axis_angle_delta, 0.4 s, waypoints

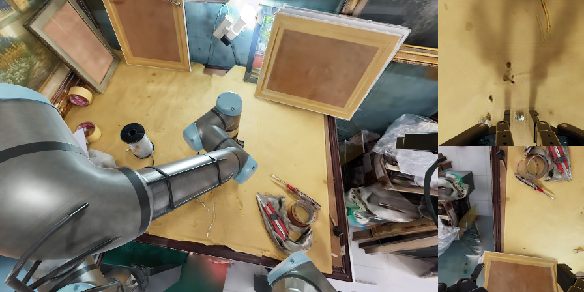R 375 -365 431, 48 0 -88, 2 100 1, 88. L 526 16 15, -1 1 -100, 5 100 1, 26. Camera 153 6 776, 46 5 -89, 11 -99 0

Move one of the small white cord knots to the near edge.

left position: -0.1 0.0 -0.1; rotation: 0.00 -0.31 -0.95 0.1; gripper: 0.0
